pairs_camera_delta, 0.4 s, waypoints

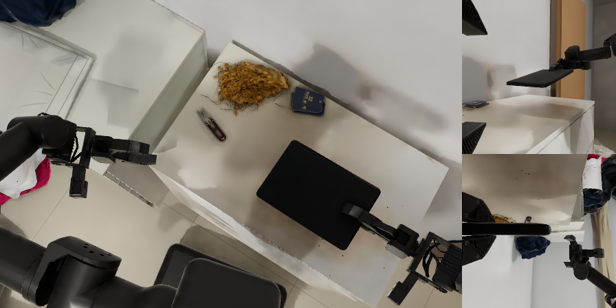R 279 135 1051, -80 -49 36, -20 -35 -92, 15. L -182 4 1107, 99 10 -2, 0 23 97, 103. Camera 1200, 0 -23 -97

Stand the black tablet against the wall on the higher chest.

R: position x=+79 y=-19 z=-41 rotation rx=-13.7 ry=+17.2 rz=+10.9 grip=-15 | L: position x=-1 y=+2 z=+1 rotation rx=-0.2 ry=-0.2 rz=+0.0 grip=-1
